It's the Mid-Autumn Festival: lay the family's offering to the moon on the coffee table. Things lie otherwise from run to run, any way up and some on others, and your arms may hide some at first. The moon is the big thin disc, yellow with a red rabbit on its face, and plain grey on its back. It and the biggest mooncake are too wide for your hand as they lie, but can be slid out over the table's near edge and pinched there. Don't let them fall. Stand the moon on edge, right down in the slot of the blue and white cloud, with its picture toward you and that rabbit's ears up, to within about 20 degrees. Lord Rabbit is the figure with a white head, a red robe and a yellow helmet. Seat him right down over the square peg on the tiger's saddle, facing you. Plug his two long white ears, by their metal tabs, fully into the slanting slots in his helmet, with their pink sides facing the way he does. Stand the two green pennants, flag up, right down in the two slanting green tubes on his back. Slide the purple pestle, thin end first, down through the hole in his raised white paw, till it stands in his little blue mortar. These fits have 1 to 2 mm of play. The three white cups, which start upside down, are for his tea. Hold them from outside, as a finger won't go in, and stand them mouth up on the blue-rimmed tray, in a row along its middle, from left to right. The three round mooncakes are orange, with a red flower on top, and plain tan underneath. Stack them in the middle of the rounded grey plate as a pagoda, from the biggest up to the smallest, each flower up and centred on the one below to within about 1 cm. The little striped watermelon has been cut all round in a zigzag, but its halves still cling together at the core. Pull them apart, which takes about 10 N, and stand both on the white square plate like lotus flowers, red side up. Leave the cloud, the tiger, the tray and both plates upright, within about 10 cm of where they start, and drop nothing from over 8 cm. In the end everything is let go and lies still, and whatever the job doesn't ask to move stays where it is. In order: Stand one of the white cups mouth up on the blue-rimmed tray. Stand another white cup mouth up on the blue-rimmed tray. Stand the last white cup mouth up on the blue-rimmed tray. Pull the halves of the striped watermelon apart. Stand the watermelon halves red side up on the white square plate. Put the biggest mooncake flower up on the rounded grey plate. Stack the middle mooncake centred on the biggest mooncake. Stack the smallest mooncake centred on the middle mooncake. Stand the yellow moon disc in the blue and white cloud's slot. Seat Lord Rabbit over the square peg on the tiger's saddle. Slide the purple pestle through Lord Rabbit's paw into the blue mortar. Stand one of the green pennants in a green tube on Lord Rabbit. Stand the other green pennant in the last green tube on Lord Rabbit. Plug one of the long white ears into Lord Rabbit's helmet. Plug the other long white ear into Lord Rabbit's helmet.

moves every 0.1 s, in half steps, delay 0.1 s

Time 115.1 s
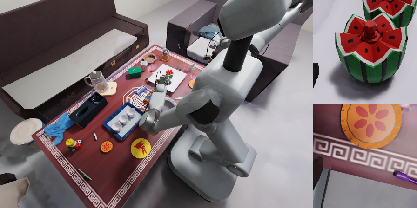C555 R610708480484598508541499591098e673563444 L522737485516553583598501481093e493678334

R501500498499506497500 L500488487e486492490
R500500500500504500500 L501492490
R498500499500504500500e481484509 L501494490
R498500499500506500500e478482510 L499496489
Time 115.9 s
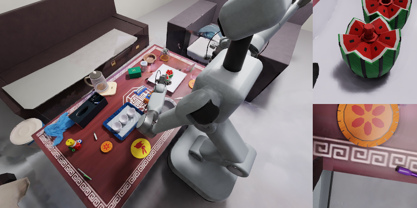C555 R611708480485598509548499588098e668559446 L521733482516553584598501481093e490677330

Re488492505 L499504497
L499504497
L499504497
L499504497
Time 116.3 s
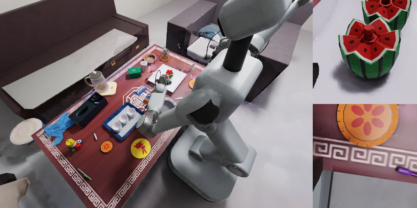C555 R611708480485598509548499588098e668559447 L521733481516553583598500481093e490677330

hold
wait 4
R484522510500504500491
R469546520500506500491
R461558524498508499480
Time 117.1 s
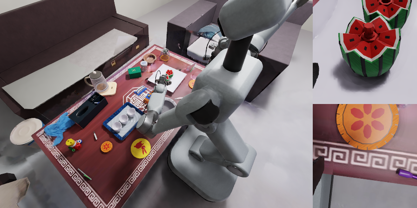C555 R607713482485598509550500587091e668564451 L521733481516553583598500481093e490677330

R464556529499508497485e492570560
R472542523501506498491e486548546
R475544521501506498483
R468554524498508499484
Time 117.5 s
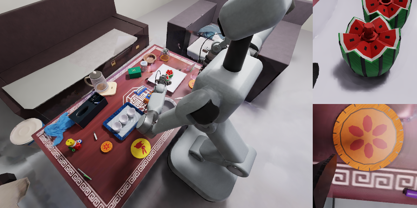C555 R601721486487599509554499584074e667576460 L521733481516553583598500481093e490677330

R468552524498508499489
R468550528501508498491
R466554529501508498494e499590525
R465552525500508500500e499590518
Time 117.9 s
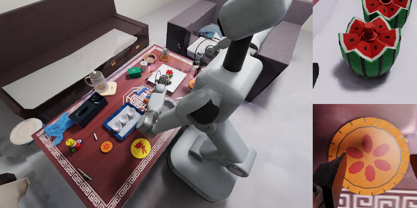C555 R593734490488599509559500581057e668596466 L521733481516553583598500481093e490677330

R471552527500510500500
R472552523498508499500
R474544523500506500500
R481530521
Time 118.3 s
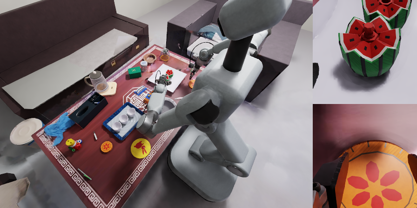C555 R587744494489599509563500578056e668613468 L521733481516553583598500481093e490677330

R490526514501504498500
R495526509
R496522505
R500518506
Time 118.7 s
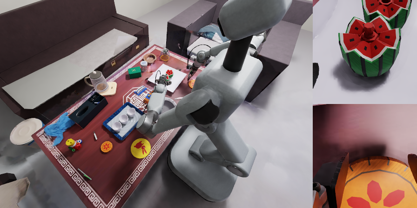C555 R585748496489599510564500577056e667621468 L521733481516553583598500481093e490677330

R501516504
R499516502
R499514502
R499514502
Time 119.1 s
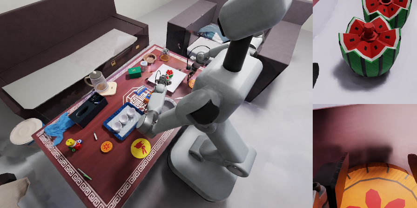C555 R585751496489599510564499576056e667624468 L521733481516553583598500481093e490677330

R501514503e491500508
R502510501500502500500e491496510
R503504503
R503502503
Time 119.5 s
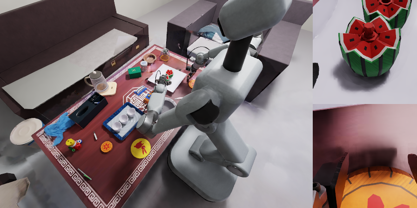C555 R584753496489599510565500576056e666625469 L521733481516553583598500481093e490677330

hold
hold
hold
hold
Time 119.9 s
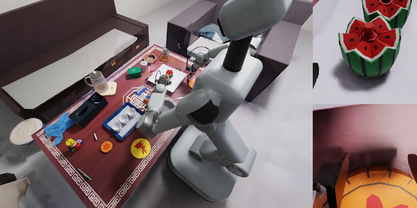C555 R585753497489599510565499576056e666625469 L521734481516553583598500481093e490677330

hold
R500504500
R500510500
R498510499
R499510497
R499512497
R499512497
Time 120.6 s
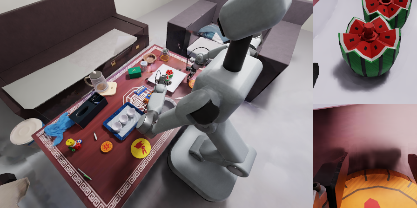C555 R585755497489599510565499576056e665626469 L521734481516553583598500481093e490677330

R501508498e491496508
R501508498e491494508
R500506500
R498506499
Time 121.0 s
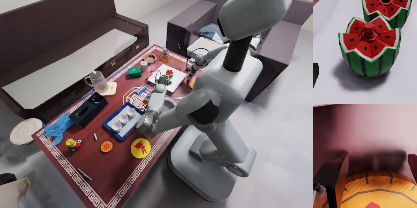C555 R585757497490599510565499576056e664626469 L521734481516553583598500481093e490677330

R498506499
R498506499
R499506497
R499508497
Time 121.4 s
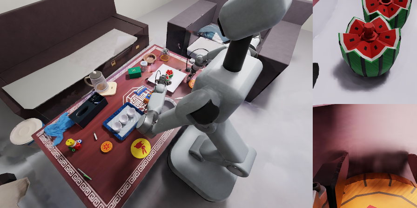C555 R585758497490599510565499576056e664627470 L521734481516553583598500481093e490677330

R499506497e492496506
R500500500
R500500500
hold
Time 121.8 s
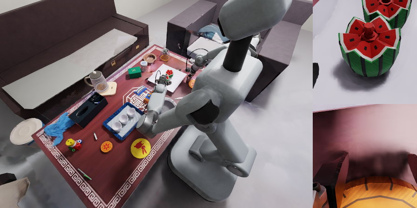C555 R584758497489599510565499576056e663626470 L521734481516553583598500481093e490677330

hold
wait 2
R503498490
R507496483
R514498483
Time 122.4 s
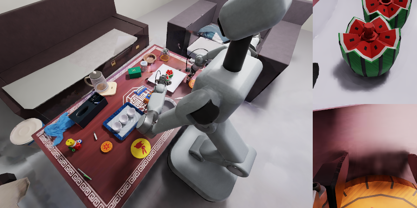C555 R585757496489599510565500576056e663625470 L521734481516553583598500481093e490677330

R515500486
R523500480
R530500471
R536500465
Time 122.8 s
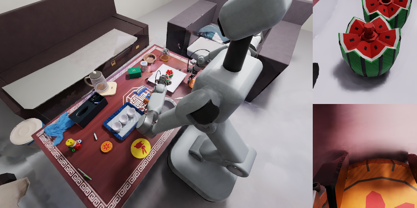C555 R589757493489599511565499576056e665621470 L521734481516553583598500481093e490677330

R539502462
R536502463
R536502463
R536502463
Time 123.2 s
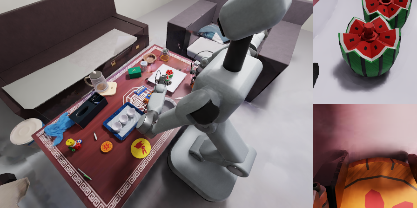C555 R596757487489599510565499576056e667616469 L521734481516553583598500481093e490677330

R538502466
R538502466
R538502464
R536502463
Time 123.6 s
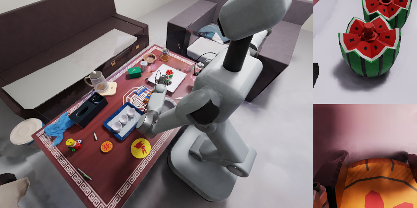C555 R602757482489599511565499576056e668610468 L521734481516553583598500481093e490677330

R536502463
R527500473
R518500483
R507500492
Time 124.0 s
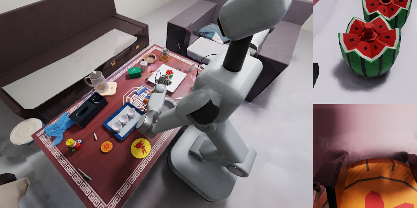C555 R607757477489599510565499576056e669607468 L521734481516553583598500481093e490677330

R504500493
R503484497500500500508
R501468498500500500508
R506450495500500500515
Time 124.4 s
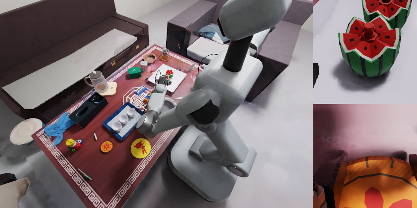C555 R609755477490599510565499576062e669602467 L521734481516553583598500481093e490677330

R509440492499498502511
R522430484501498503516
R534426477501500503511
R542424467499500502515
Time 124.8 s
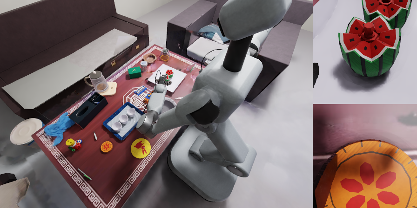C555 R613741475488599511565499576080e668587464 L521734481516553583598500481093e490677330

R544424465501500503511
R545424464502500501516
R547424462500500500511e460390460
R526454477499498502507e469434478
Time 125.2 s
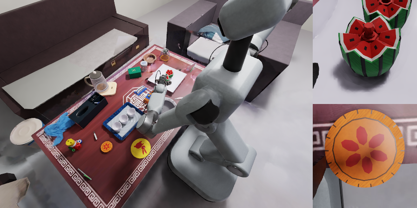C555 R622725469486598512566500575098e665568458 L521734481516553583598500481093e490677330

R512488487
R498500493
hold
hold
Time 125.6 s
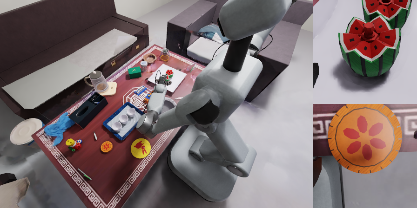C555 R623723468487598512565500576099e662562456 L521734481516553583598500481093e490677330

hold
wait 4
R504506495509494499500
R507512490518488497500
R509520471518486495493
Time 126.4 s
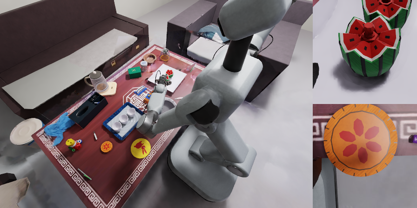C555 R624724468487597519561493579099e662564457 L521734481516553583598500481093e490677330

R509522471520484496493
R510522468522482496489
R514524467525482495493
R515526465525482495491
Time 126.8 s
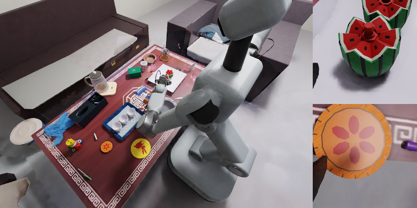C555 R625728465486592536549475583088e663575463 L521734481516553583598500481093e490677330

R517526465525482495494
R518526468525482493490
R520528469525482493493
R521530471525480493490
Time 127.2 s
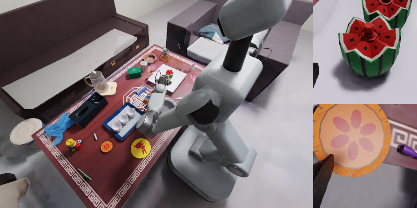C555 R627732460482583553536456582078e666595468 L521734481516553583598500481093e490677330

R523530472528480492494
R523530474528480492491
R521530473528480492493
R522528477528478492490
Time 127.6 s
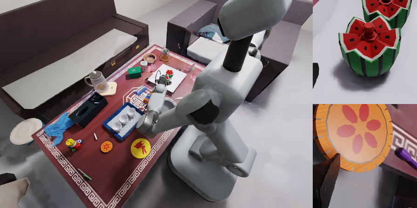C555 R629737455476571566522437575068e671617465 L521734481516553583598500481093e490677330

R520530475527478494493
R522528477530478492495
R529526482534480492500e580542391
R537526482533482489500e569534392
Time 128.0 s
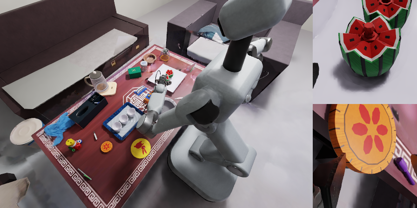C555 R630741450466557575509423563061e679631453 L521734481516553583598500481093e490677330

R534526485533482489500
R528526485532480491500
R524526484531480493500
R523524486528482492500
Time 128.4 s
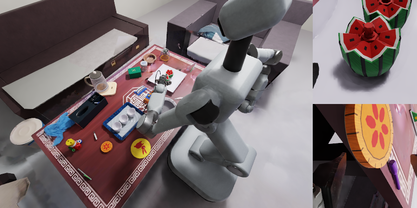C555 R633745445456541580498410544061e688638433 L521734481516553583598500481093e490677330

R522522490524486491500
R519518493521488494500e512518435
R513512498512494495500e511506449
R516510501509496497500
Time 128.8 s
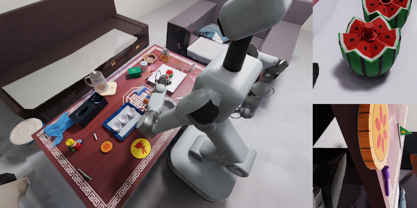C555 R635749443450532581491406532061e690643420 L521734481516553583598500481093e490677330

R509506499511494497500
R508512494511494497500e503510455
R506510494511492497500e505508449
R515510498510496495500
